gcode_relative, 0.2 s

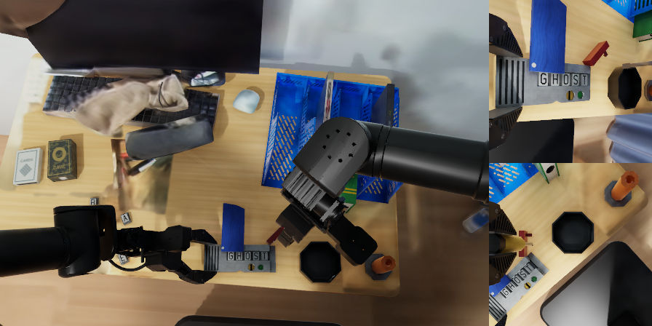R 323 -31 181, -1 0 -100, -75 66 0, 22. L 279 148 18, 5 -64 -76, -100 -7 0, 64. Camera 148 61 1071, 34 2 -94, 6 -100 0

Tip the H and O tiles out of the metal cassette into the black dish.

T1 G91 G1 X-28.0 Y-16.2 Z18.0 A0.0 B0.0 C0.0 S0.0
T2 G91 G1 X0.0 Y0.0 Z0.0 A0.0 B0.0 C0.0 S22.9
